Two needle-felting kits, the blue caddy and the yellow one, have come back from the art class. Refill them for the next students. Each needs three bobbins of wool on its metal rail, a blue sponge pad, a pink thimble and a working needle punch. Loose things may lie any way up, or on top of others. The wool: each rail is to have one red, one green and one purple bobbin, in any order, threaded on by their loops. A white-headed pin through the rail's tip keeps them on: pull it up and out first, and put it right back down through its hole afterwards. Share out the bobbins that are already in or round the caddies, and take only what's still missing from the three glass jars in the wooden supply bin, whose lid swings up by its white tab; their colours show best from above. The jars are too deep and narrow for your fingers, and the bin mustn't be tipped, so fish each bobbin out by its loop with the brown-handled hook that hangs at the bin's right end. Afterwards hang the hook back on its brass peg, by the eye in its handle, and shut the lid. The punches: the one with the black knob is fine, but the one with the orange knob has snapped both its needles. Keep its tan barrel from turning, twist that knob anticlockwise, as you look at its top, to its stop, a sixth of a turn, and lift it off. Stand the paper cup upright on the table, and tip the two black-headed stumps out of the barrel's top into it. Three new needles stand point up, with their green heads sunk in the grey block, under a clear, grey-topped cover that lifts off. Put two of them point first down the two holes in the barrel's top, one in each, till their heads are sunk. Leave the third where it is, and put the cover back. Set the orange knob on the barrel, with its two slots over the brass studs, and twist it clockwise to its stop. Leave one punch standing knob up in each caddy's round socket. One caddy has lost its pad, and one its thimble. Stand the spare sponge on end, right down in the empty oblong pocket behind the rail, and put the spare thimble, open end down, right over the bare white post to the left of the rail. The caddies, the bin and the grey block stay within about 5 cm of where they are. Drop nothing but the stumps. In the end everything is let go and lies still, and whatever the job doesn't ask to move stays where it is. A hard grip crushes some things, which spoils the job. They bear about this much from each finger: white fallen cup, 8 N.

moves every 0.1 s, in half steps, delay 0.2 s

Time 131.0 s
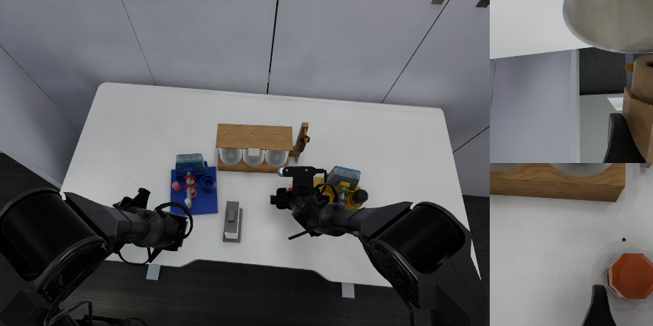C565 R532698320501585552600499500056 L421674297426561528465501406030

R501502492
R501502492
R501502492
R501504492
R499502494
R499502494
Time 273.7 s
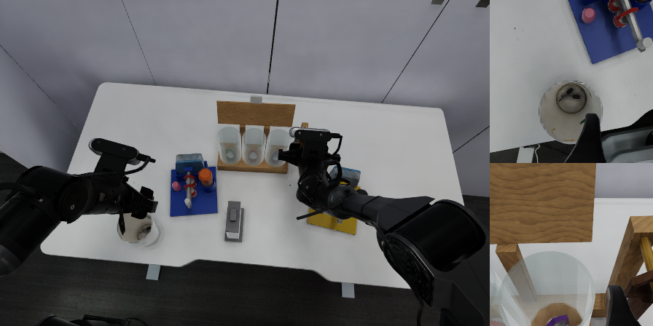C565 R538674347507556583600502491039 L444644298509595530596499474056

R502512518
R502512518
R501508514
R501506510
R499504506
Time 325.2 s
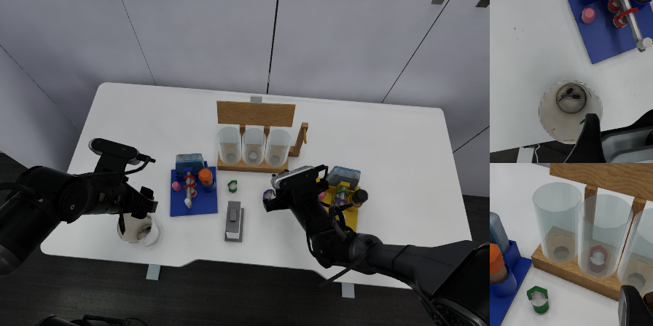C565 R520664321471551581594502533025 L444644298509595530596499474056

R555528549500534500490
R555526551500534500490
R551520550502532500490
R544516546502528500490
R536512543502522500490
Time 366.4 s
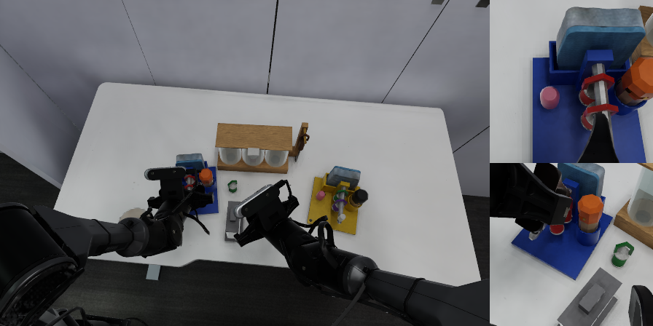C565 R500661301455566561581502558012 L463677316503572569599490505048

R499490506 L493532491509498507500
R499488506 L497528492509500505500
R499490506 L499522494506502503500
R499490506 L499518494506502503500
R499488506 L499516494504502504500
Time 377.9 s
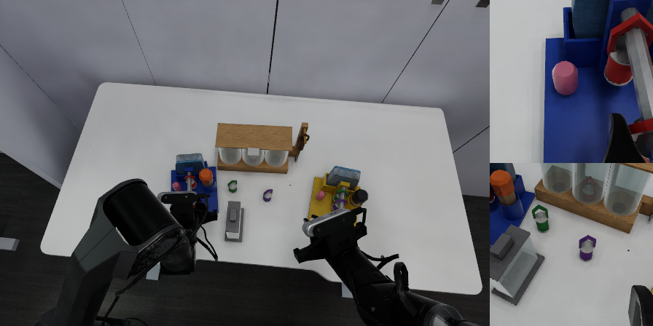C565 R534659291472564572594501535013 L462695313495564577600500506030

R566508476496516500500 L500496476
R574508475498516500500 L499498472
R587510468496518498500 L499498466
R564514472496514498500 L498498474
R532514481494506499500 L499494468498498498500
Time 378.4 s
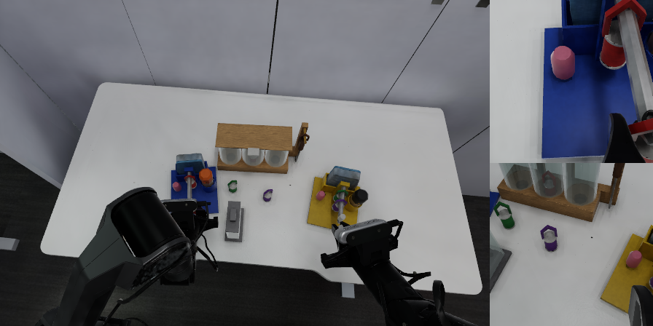C565 R549658287480563575597502524013 L463694309496564577600499506030

R513514487494500499500 L498488458
R507512489 L512464457498502498500
R503512488 L527440465500506498500
R503514488494498499500 L526448476
R503514488494500499500 L531448485498508500500
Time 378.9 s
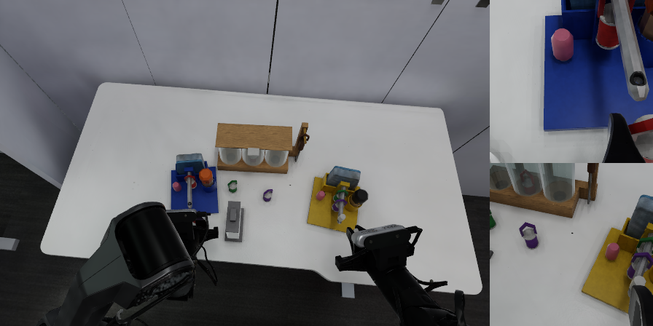C565 R555658286484563576598502519013 L464691302497564577600499505030

R503514488494500499500 L535444493496510500500
R503514488494500497500 L546434498496514500500
R503514490 L536452497496512500500
R501512490 L550458499496516498500
R501512490 L564458500496518498500
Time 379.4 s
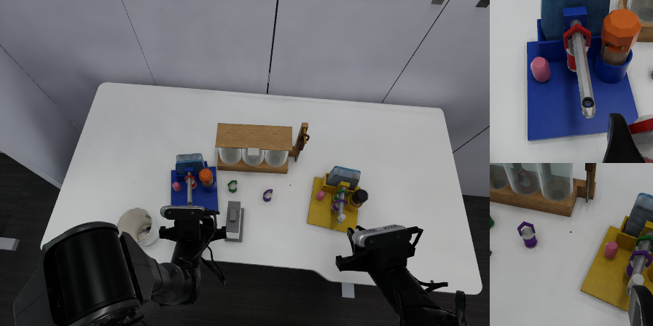C565 R555658286485563576598502518013 L471679301501563578600500499030

R499512490 L581450503498522496500
R499510492 L560464501498518498500
R499510492 L564476500498520498500
R501510492 L576482501498522496500
R501510492 L595482503498528496500
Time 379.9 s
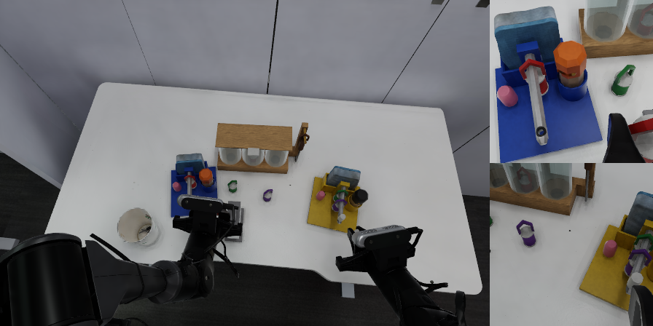C565 R555658286485563576598502518013 L481671303509563577599501488030

R499510492 L572488499498522496500
R499510490 L574500499496524498500
R499510490 L580510501496526498500
R499510492 L595514505498530498500
R499510492 L595524507498530500500
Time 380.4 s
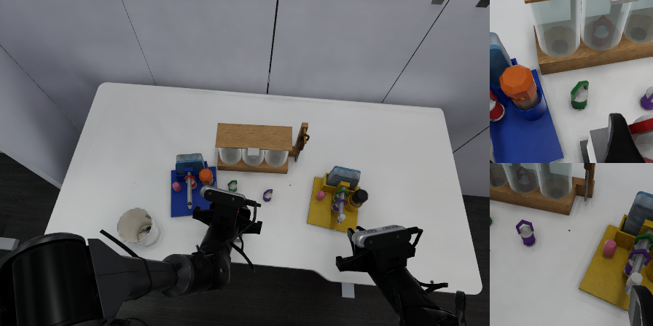C565 R555658286485564576598501518013 L494669305520563575597499475030

R499510492 L593534508498528500500
R499510492 L589540506498528500500
R499510492 L581550505498526498500
R499510492 L575558503498522496500
R499510492 L569564504498520496500
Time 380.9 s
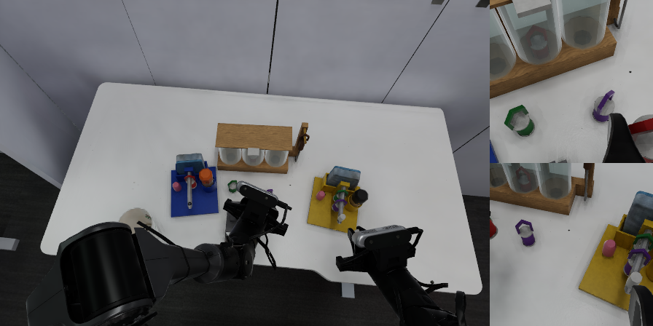C565 R555658286485564576598502518013 L511676307533564570591500458030

R497510490 L548542502498514496500
R497510490 L544544502498512498500
R499510492 L544548502498512498500
R499510492 L546554502498512498500
R499510492 L540544500498510496500
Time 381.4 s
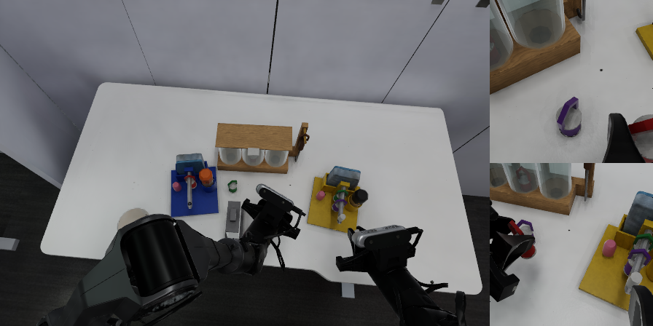C565 R555658286485564576598501518013 L522688308540564566585500448030

R499510492 L530538501498508496500
R499510492 L522532502498506496500
R497510492 L516528503
R497510490 L514520503
R499510492 L514514503
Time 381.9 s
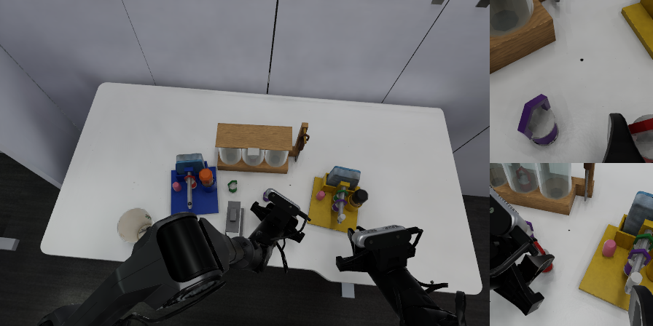C565 R555658286485564576598501518013 L527699308544565562582500443030

R499510492 L512506505
R499510492 L511506505
R499510490 L511506505
R499510492 L511508505
R499510492 L508504503
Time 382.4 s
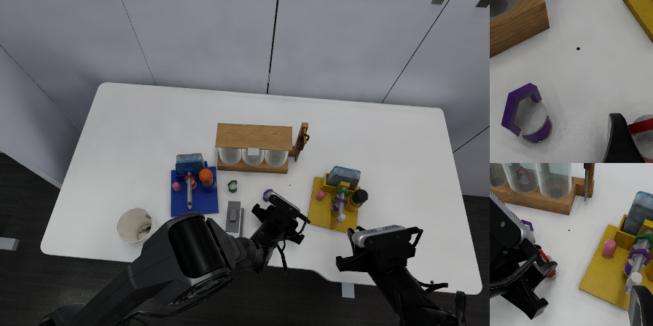C565 R555658286485564576598501518013 L527703308544565561581499442030

R499510492 L508498503
R497510490 L506496501
R497510490 L506498501
R499510492 L506498501
R499510492 L506498501
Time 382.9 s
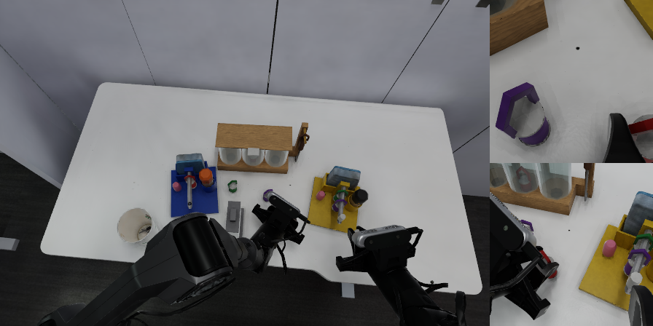C565 R555658286485564576598501518013 L528705309545564562582499442030

R499510492 L504498500
R499510492 L504496500
R499510492 L504498500
R499510492 L504498500
R497510490 L504498500
R497510490 L504498500
R499510492 L504498500
R499510492 L504498500
R499510492
R499510490
R499510492
R499510492
R499510492
R499510490
R497510490
R499510492
R499512492
R499512492
R499510490
R499510492
R499512492
R499512492
R536512499496514500500 L500498500502500500520
R573512507496530500500 L500498500500500500520
R601514511496542500500 L500498500500500500513
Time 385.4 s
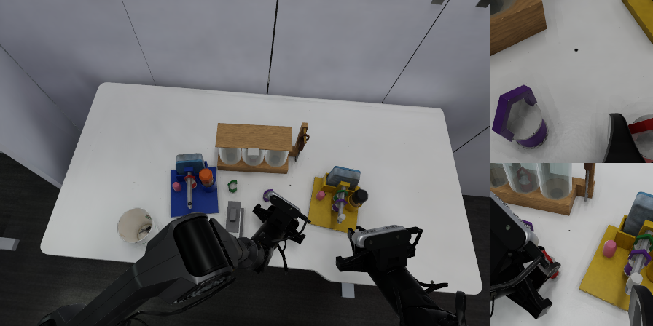C565 R556658286486563576598501518013 L528705309545564562582498442034

R609512510496544500500
R575512503496530498500 L493478487
R536512497496514498500 L483458471502502500500
R509512493 L476436462
R505512491 L474426460
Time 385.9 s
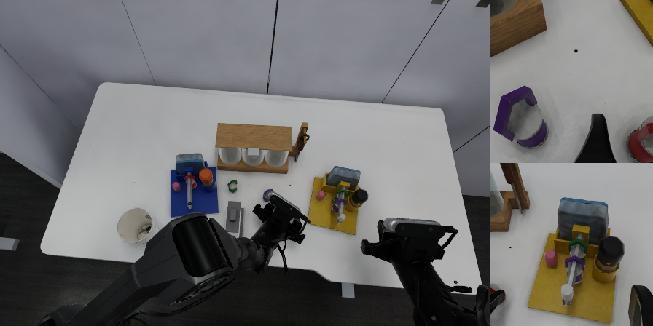C565 R572658289504563577600502493013 L528703308545564562581498442050

R505512491 L489406471496498496500
R505512491 L504392478488498495500
R505512491 L539420468463500487500
R505512491 L566456454442502483500
R503512492 L585492444428502478500
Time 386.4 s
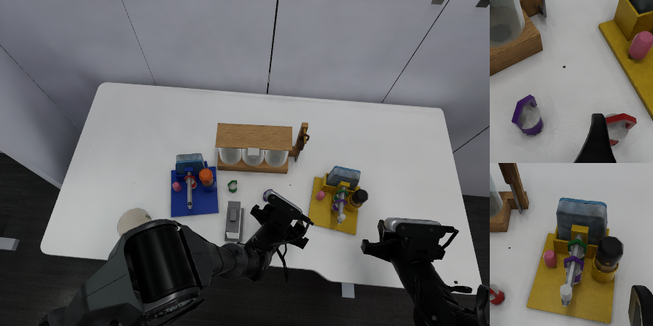C565 R573658289505563577600502492013 L528685302548565559581493442050

R503510494 L591506444423500475500
R502508496 L559510461440498485500
R502508496 L528518473461498495500
R502508496 L505522484468496505500
R502506496 L495520494473490510500
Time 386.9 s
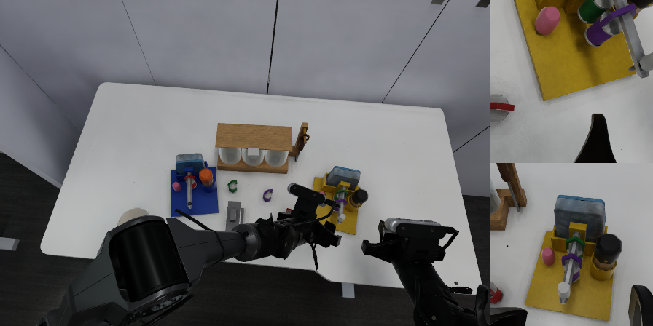C565 R573659289505564577600502492013 L544681293559576528577458453050

R502506496 L492522497464484519500
R500506496 L471524517463470533500
R500506496 L449526533462456546500
R500506496 L425516557476442548500
R500506496 L410506570488434547500
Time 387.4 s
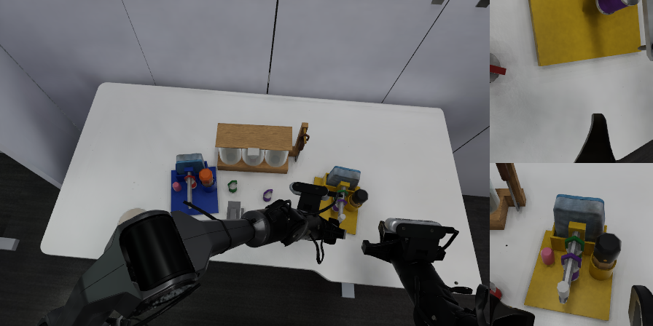C565 R573659289505564577600501492013 L544683293548586515586457472050

R500506496 L403496581502430544500
R502506496 L401490587510428543500
R502504498 L402496589514428541500
L402504589516426541500
L423552563511444531500
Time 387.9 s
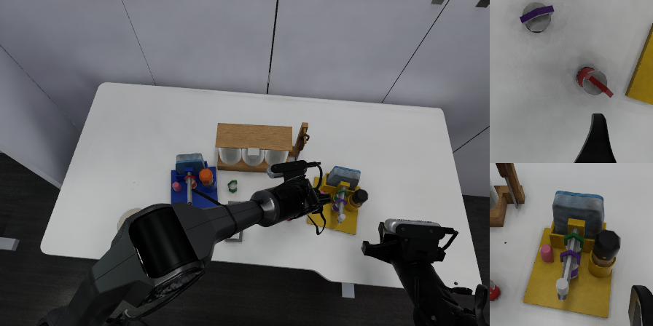C565 R573660288506565576600501492013 L529682308513596525597483516050

L445592539506464524500
L467582515501484514500
L484548505499494506500
L496514504
L501502506
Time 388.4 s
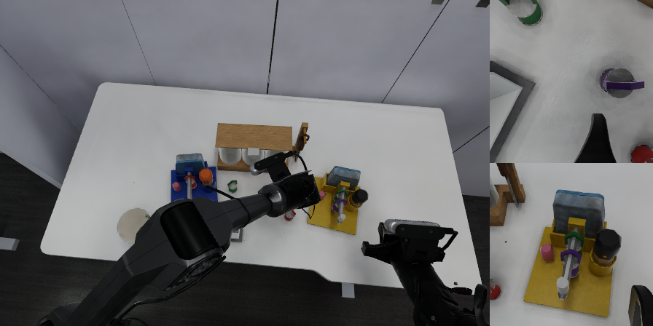C565 R573660288505565576600501492013 L517692317486594531590499544050

L500502504
L498504504
L498504504
L498504504
L498504502
L498504502
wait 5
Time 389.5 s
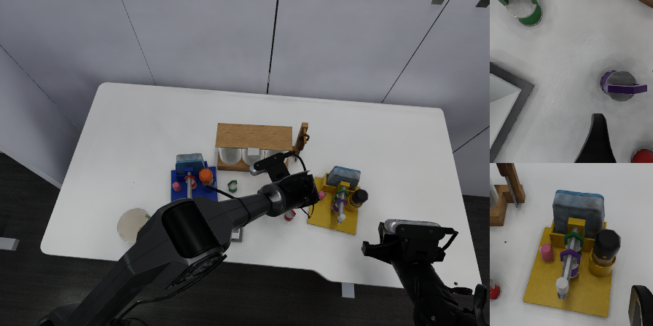C565 R573660288505565576600501492013 L517693318487594531590498544050

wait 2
L493522507
L489536513
L489536513
L489536511
L493532511
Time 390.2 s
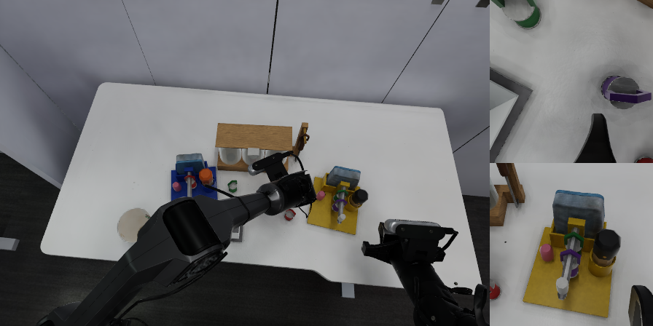C565 R573660288505565576600501492013 L516696319487594531590498544050

L495530511
L497526508
L499520508
L503516508
L503514510
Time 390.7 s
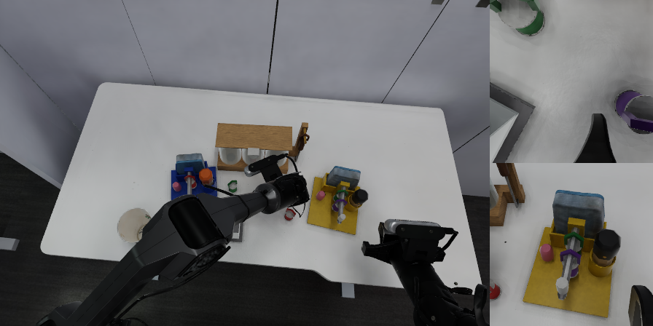C565 R573660288505565576600501492013 L514702321486594530590499544050

L503514510
L505512510504502500500
L505506510
L507502507
L507498505
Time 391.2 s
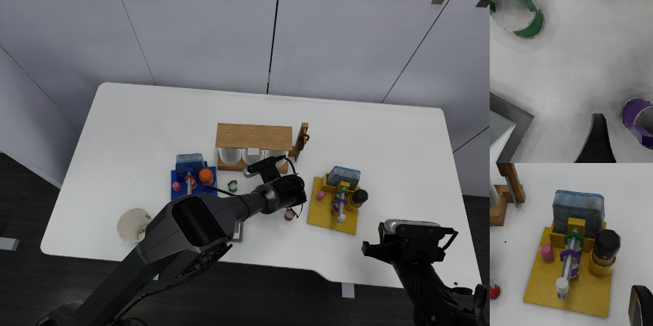C565 R573660288505565576600501492013 L513706321485594530590500544050

L506496503
L506498503
L506498503
L506498503
L506498503
L506498503
L506498503
L504498502
hold
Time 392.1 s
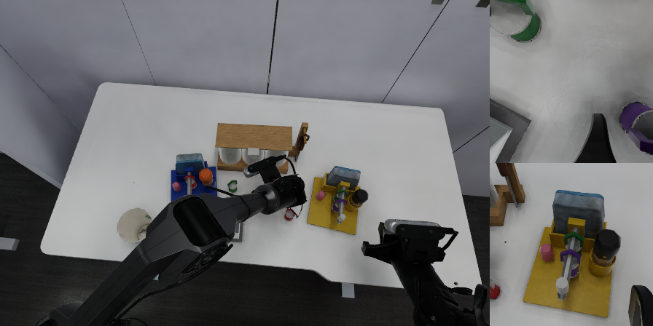C565 R573660288505565576600501492013 L514706322486594531590499544050

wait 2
L502498500500500500494
L502498500500500500494
L502498500500500500488
L502500500500500500488
L502500498500500500488
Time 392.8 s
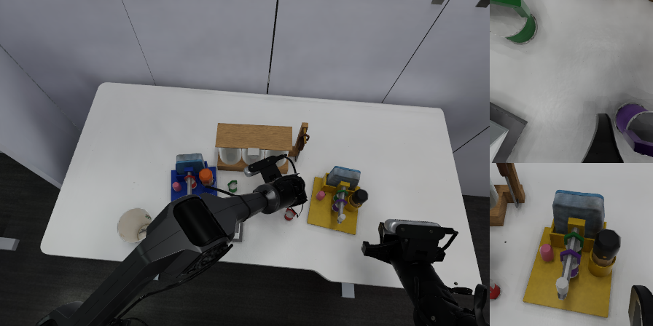C565 R573660288505565576600501492013 L514705322486594532590498544043

L500500498498500500488
L502500498498500500488
L502500498500500500488
L500502498500500500494
L498502496498500500494
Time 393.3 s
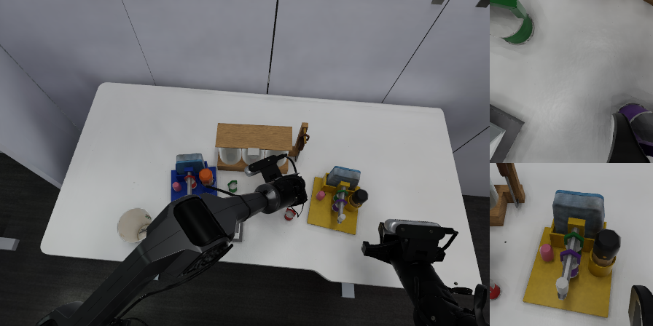C565 R573660288505565576600501492013 L515705323487594532590498544027

L500502496498500500494
L498502496498500500504
L498502496
hold
L498502496
L498502496
L498502496
L498502496
L498502496
hold
L498502496
L498502496
L498502496
L498502496
L498502496
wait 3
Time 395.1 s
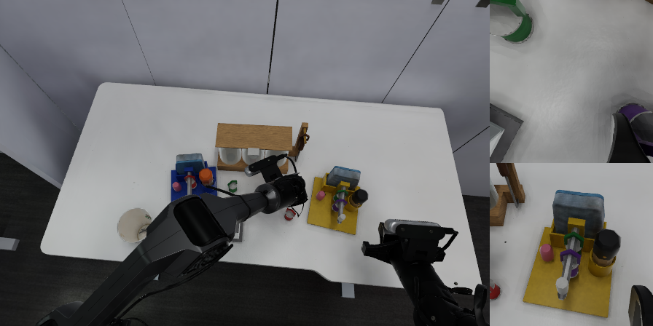C565 R573660288505565576600501492012 L515705323487594532590498544027

L498472496
L498446496
L487414493500502500500
L473392492500504500500
L456382484496508500500
L444380479494510501500
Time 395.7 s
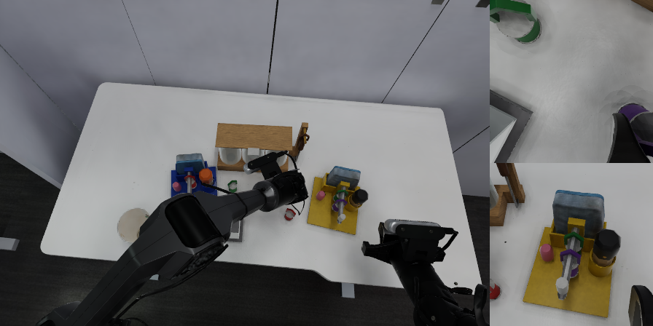C565 R573660288505565576600501492012 L514698322488594531590497543027

L427390472492514501500
L415400466492516501500
L412430464492516501500
L419454467492516499500
L427468470494516497500
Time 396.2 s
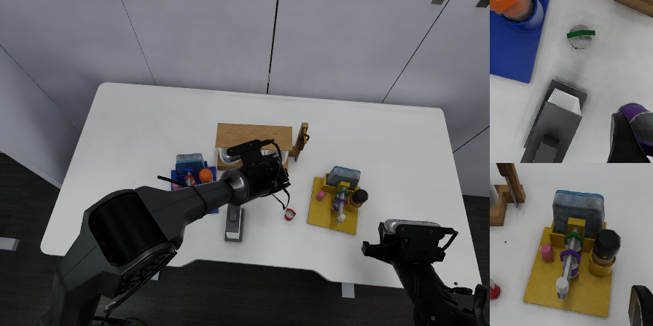C565 R573660288505565576600501492012 L501676316490596527594500535027

L429484470494516497500
L429496470494518497500
L431504470494518497500
L435520474495516494500
L440532477495514494500
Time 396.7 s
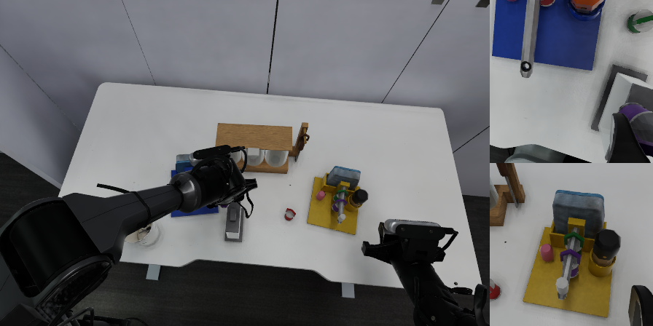C565 R573660288505565576600501492012 L483672308493598521597502525027

L444540479495514494500
L452550482498514496500
L459560486498512496500
L465562491500510496500
L478546496500508496500
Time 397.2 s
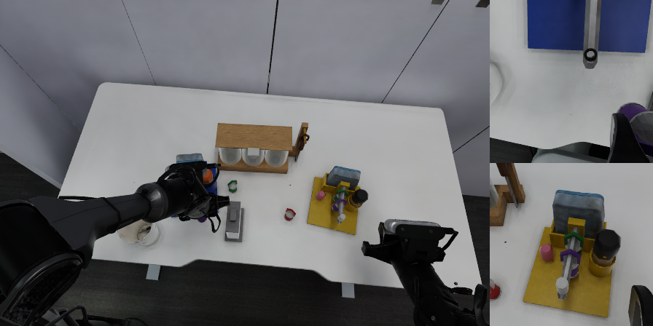C565 R573660288505565576600501492012 L470680301496599516599501515027

L482542500500508498500
L482538504500506498500
L482538504500506500500
L484534503500506500500
L486528503
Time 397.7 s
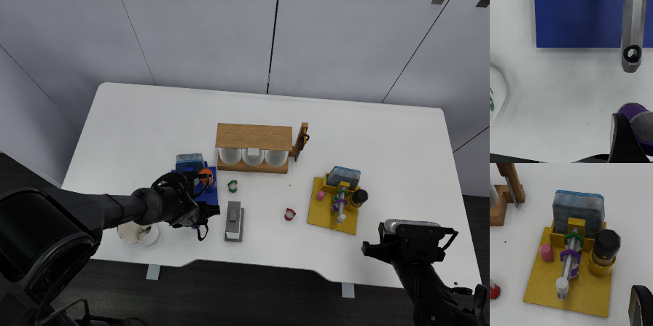C565 R573660288505565576600501492012 L465690300499599515599499512027

L490522503
L493514509
L495508514
L498504518
L500502524
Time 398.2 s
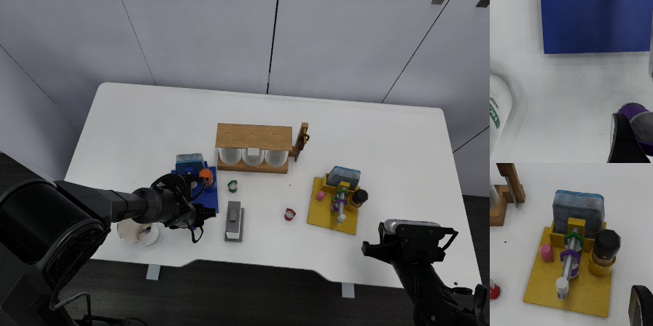C565 R573660288505565576600501492012 L463694300499599514600499510027

L502500522
L501500516
L501502510
L503502506
L501502506
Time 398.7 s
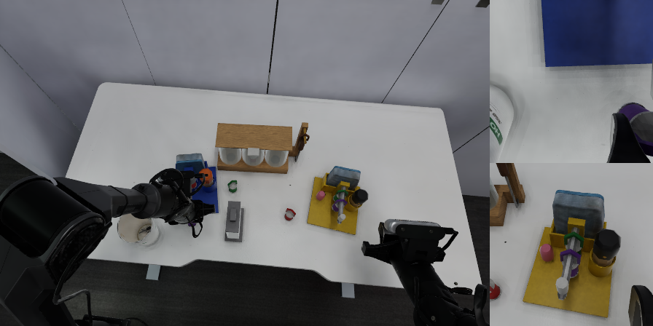C565 R573660288505565576600501492012 L462694303500599515600499509027

L501500506
L501500506
L501500506
L501500506
L501500506
L503500506
L503500506
L501500506
L501500508
L501500508
L501500506
L503500506
L501500506
L501500506
L501500506
L501500506
L501500506
L501500506
L503500506
L501500506
L501500506
L500500504
L500502504
L501502508
L499502510
L499500510
L499500508
L499500510
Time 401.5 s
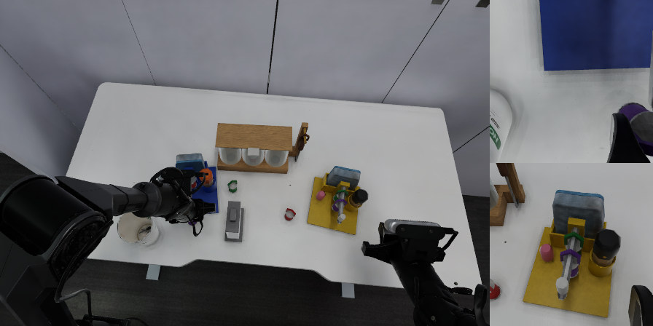C565 R573660288505565576600501492012 L463694304500599515600498509027

L499500512
L499500514
L499502514
L497502514
L495502514
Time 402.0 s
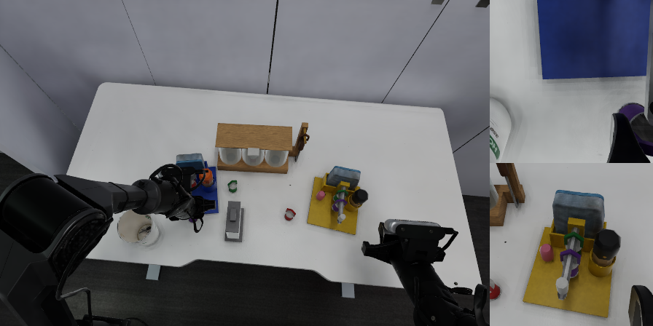C565 R573660288505565576600501492012 L463694305501599516600498509027

L495500514
L497500514
L497500514
L497500514
L497500510
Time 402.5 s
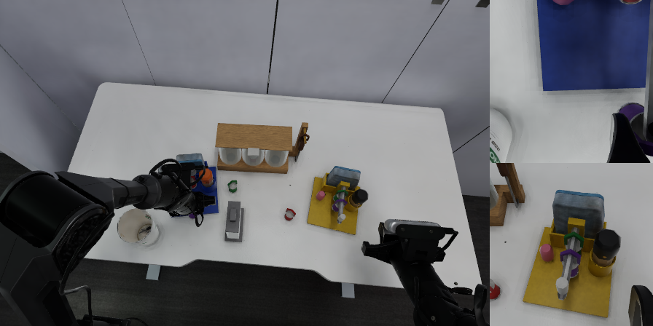C565 R573660288505565576600501492012 L463694308501599516600498509027

L496500504
L498502502
hold
hold
hold
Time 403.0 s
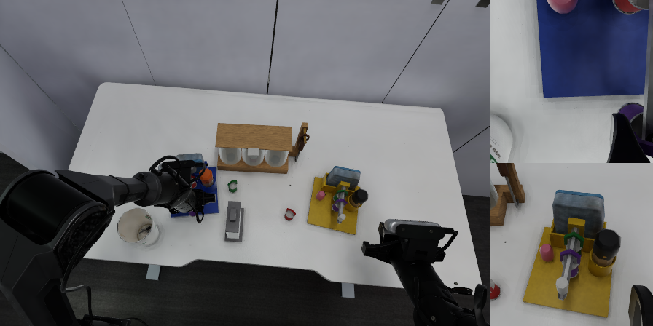C565 R573660288505565576600501492012 L462694309501599516600498509027

hold
hold
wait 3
L499500514
L496500526
L497500536
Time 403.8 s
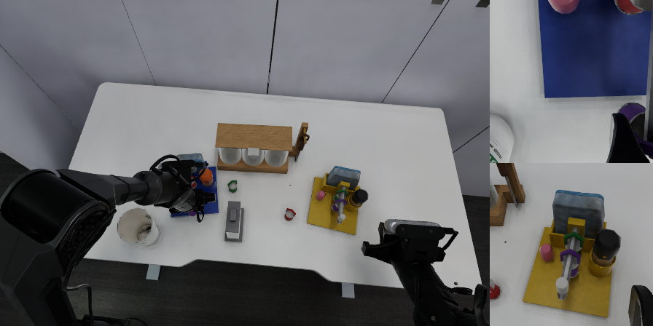C565 R573660288505565576600501492012 L462695310500599515600499509028

L497498538
L497500538
L495500539
L497504534
L497508528
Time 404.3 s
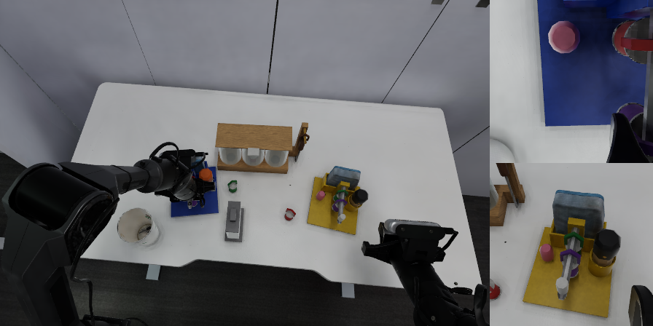C565 R573660288505565576600501492012 L462695318500599515600498509028

L499506516
L501504506
L500500502500500500514
L500500500500500500512
L500498500500500500507
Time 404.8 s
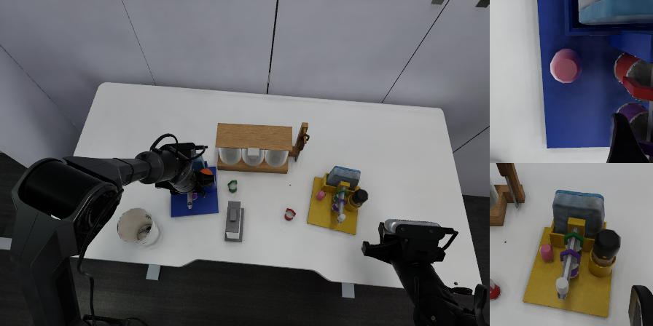C565 R573660288505565576600501492012 L461696322500599515600499509030

hold
hold
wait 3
L502472498
L503444494
L509418493502498500500
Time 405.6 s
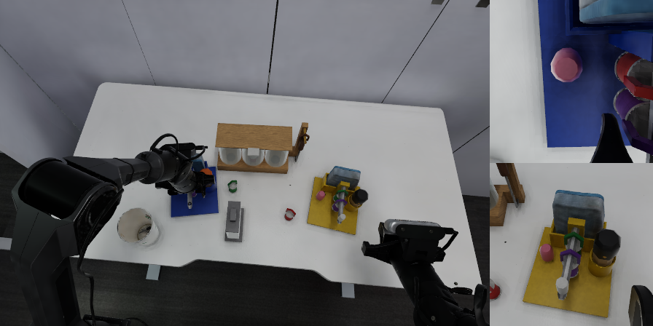C565 R573660288505565576600501492012 L461696322500599514600499509039

L515408493504496500500
L538430497508492501500
L556456501510486501500
L567474506512482501505
L567480508514482503505
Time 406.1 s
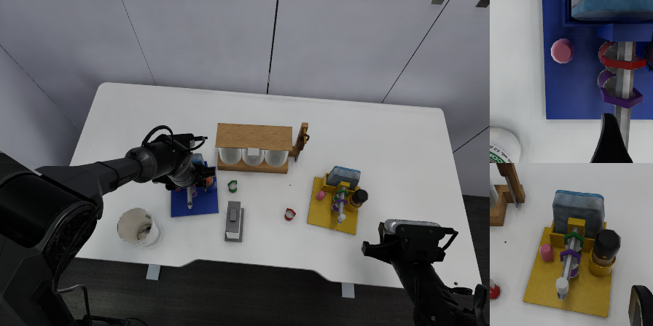C565 R573660288505565576600501492012 L464682321499599516599499513039

L565500508514480503505
L565518506512480503500
L563528506512480503500
L563530506512482505500
L543518504508488503500
